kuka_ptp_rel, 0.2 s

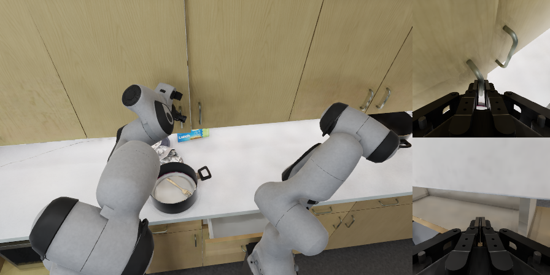R joints -62 35 13 -154 9 154 -100, 175 -415 -42, -21 54 -81, -11 -84 -53, 1. L joints 19 -41 -47 -144 -63 142 5, 444 12 446, 52 -40 -75, -61 -79 0, 8. Camera -373 10 1149, 70 -9 -71, -13 -99 0

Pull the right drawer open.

R: PTP_REL {A1 0.01, A2 -0.27, A3 0.22, A4 -0.29, A5 0.06, A6 0.06, A7 0.17}
R: GRIP(0.0)
L: PTP_REL {A1 0.85, A2 0.33, A3 -0.71, A4 0.55, A5 0.17, A6 0.11, A7 -0.48}
L: GRIP(0.1)
